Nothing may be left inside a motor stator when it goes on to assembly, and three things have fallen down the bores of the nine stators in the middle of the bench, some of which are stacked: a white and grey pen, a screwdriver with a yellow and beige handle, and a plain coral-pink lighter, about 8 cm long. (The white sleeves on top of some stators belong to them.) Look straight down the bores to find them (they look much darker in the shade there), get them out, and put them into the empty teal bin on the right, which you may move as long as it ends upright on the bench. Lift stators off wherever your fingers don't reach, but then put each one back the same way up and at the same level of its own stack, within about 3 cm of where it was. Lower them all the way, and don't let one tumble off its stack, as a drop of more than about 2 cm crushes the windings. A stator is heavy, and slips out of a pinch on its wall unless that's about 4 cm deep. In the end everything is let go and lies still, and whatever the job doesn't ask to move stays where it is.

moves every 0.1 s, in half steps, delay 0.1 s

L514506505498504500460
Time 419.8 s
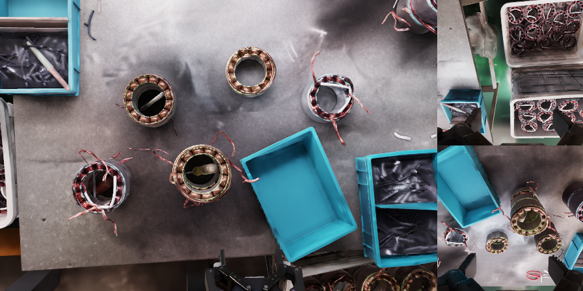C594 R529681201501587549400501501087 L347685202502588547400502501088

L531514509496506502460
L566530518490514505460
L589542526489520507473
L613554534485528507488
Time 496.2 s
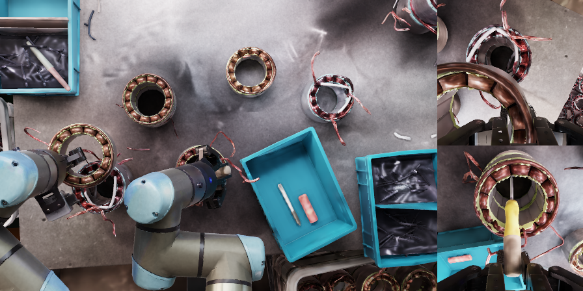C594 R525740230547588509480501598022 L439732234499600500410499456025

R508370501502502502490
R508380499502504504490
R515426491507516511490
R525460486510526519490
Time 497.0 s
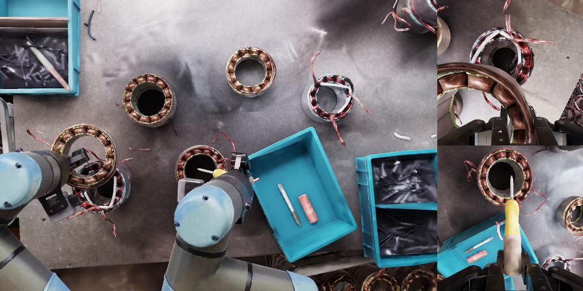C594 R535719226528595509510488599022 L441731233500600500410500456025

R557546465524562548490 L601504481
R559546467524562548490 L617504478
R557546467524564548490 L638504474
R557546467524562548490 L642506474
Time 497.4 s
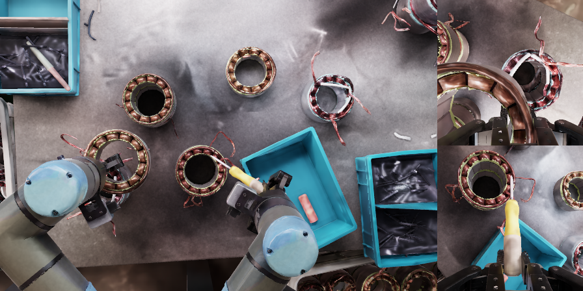C594 R545728219503598518552483584022 L459731230500600500410500456025

R561546465524560546490 L644504474
R565548464524556544490 L642504474
R577552459519548536490 L623506477
R585554457517538529490 L605506481
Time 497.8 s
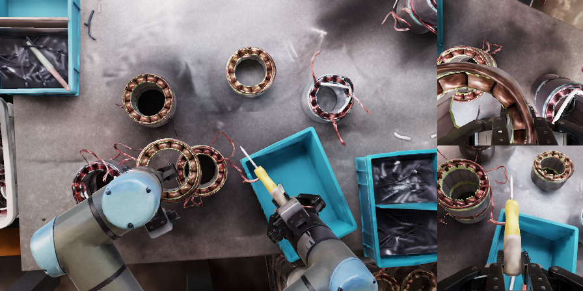C594 R556737213485593534582493557022 L485731226500600500410500456025

R592556454510524519490 L573518486
R591556456507516513490 L557528489
R573544466503508506490 L532542493
R554532473 L522542496
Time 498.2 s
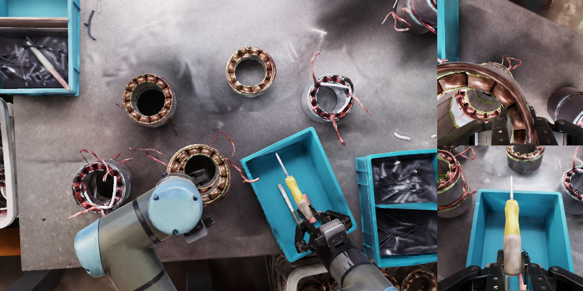C594 R573746205480588543590500543022 L498734223500600500410500456025

R525514488 L508538497
R511506493 L504534498
L500520500
L500512500
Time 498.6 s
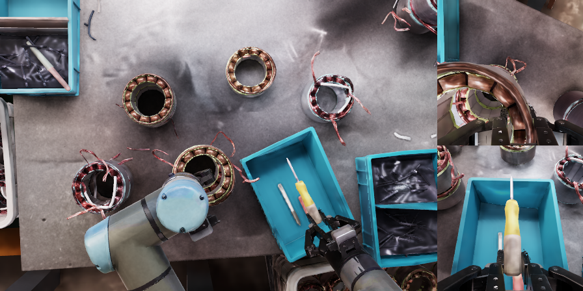C594 R577749202480588544591500542022 L500740223500600500410500456025

L500506500
L500506500
L500506500
L500506500
hold
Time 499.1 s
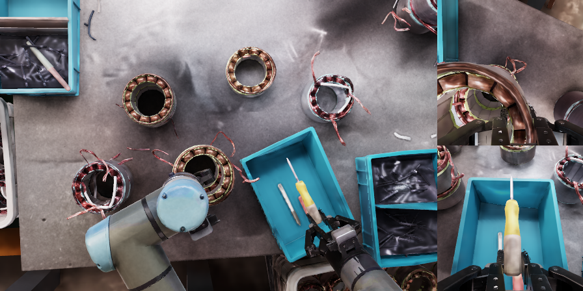C594 R577749202480588544591500542022 L500740223500600500410500456025

hold
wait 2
R500516502 L500510500
R500530502 L500522500
R498564502 L500538500
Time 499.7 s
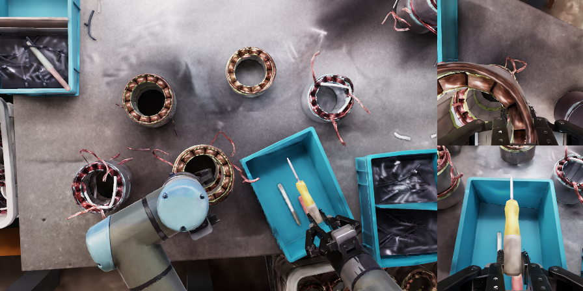C594 R578750203480588544591500542022 L500741223500600500410500456025

R498584500 L500544500
R496596500 L500538500500500498490
R496592500 L500528500
R496576500 L502518500
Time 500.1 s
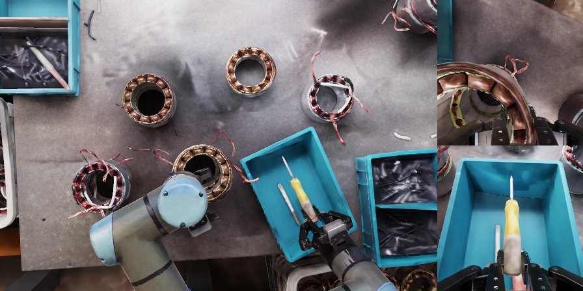C594 R578764203480588544591500542022 L500748223500600500410500456025

R498564500 L500516500
R498548500 L500510500
R498544500 L498506500
R496526500 L498502500500502500522
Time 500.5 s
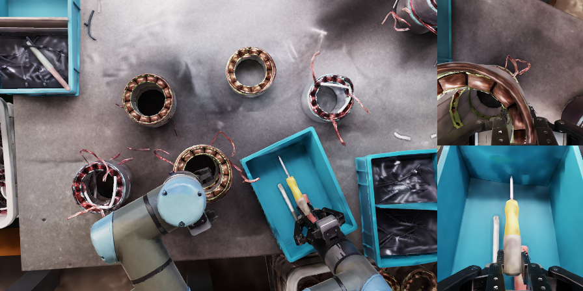C594 R578775203480588544591500542022 L500751223500600500410500456025

R496514500 L498500500500502500522
R496502498500500502520 L498500500498500500522
R498502498500500500520 L498500498498500502516
R498502498500500500520 L498502500
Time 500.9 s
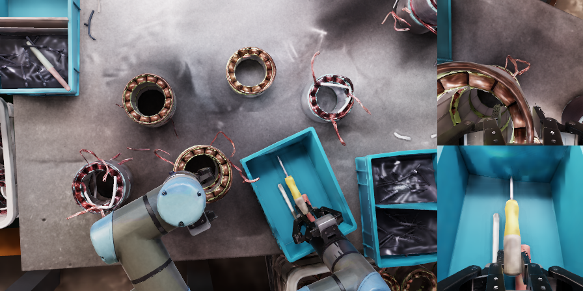C594 R578777203480588544591500542026 L500750223501600500410501456045

R500500500500500500513 L498506500
L500504500
hold
hold
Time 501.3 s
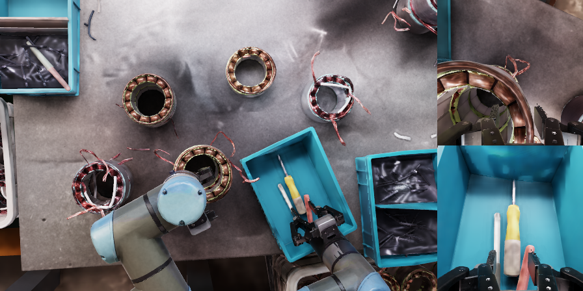C594 R577777203480588543591500542042 L500751223500600500410500457047

hold
R503484494 L500482500
R507470485 L500464500
R512434475 L500422500
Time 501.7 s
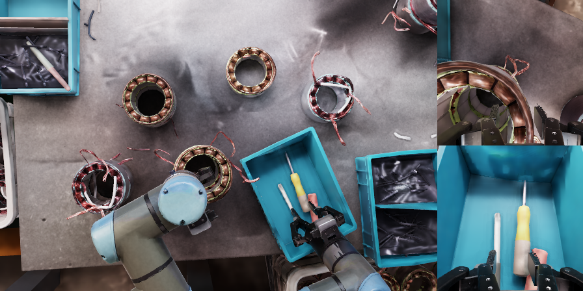C594 R578775202480588544591500542042 L500749223500600499410499457047

R514412471 L500390500
R514378473494500497500 L483380487
R510364475485500493500 L468392475
R506352471467500485540 L435414445500500498540
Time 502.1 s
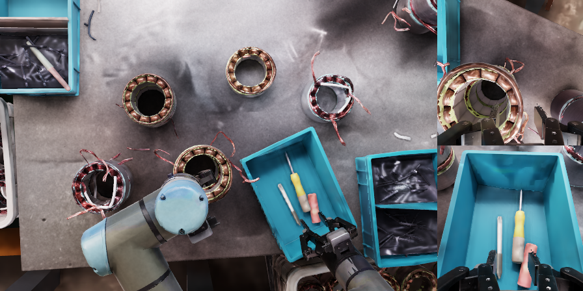C594 R580759198480589542591500542042 L499732222500600499410499457047

R503354466452500478540 L413430427500500500540
R503362466446500475540 L398444416500500500540
R503374468450500476531 L405448422502498500530
R500408476464500483518 L427462442502498498518
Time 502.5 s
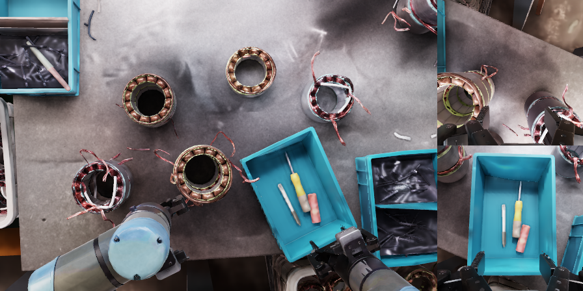C594 R581733192493599515591500542076 L483720209500600499410499457076

R500434482475500488505 L448472458502500498505
R499470490488500495500 L476484482
R500486496494500497500 L491492491
hold
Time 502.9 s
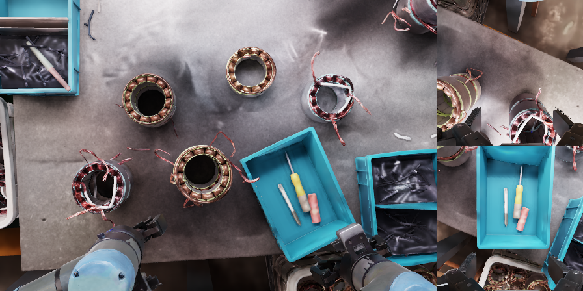C594 R581722189500600500591500542087 L475716202501600500410501456088

hold
hold
hold
hold
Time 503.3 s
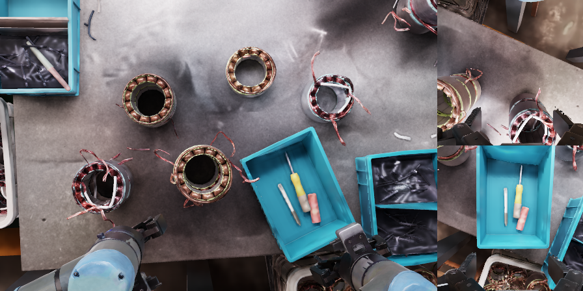C594 R581722189500600500591500542087 L475716202501600500410501456088

hold
hold
hold
hold
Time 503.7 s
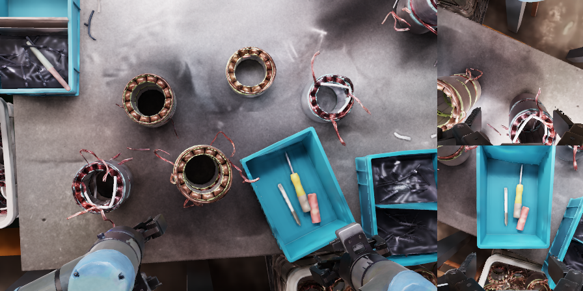C594 R581722189500600500591500542087 L475716202501600500410501457088

hold
hold
hold
hold
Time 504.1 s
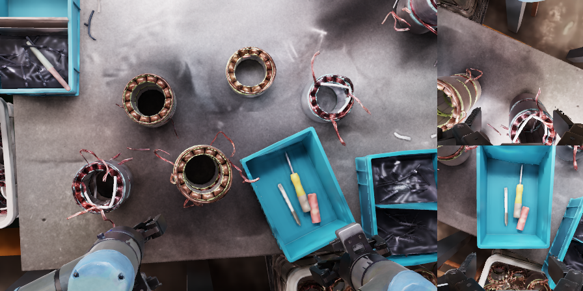C594 R581722189500600500591500542087 L475716202501600500410501457088

hold
hold
hold
hold
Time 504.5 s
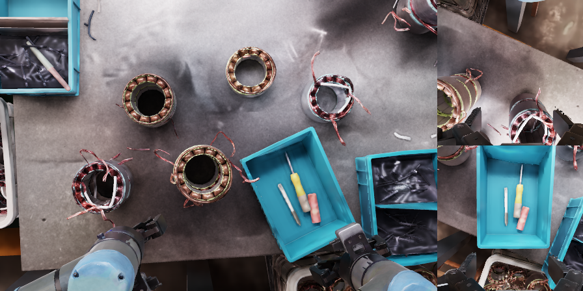C594 R581722189500600500591500542087 L475716202501600500410501457088

done
